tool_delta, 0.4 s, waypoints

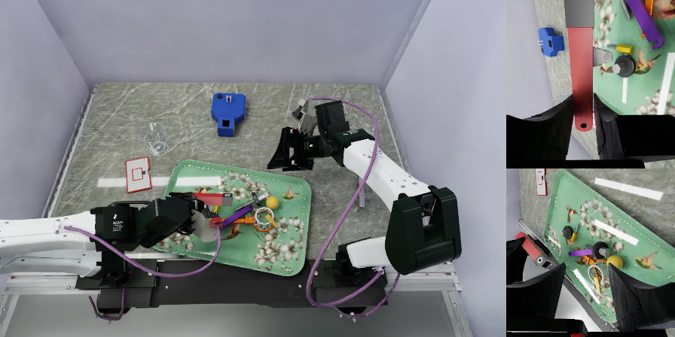R 80 717 457, -71 64 31, 71 64 29, 61. L -150 731 356, 49 57 66, -3 76 -65, 24. Camera 878, 1 85 53, 100 -1 0

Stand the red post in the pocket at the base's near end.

R515487506492478580499 L517464546537489524485
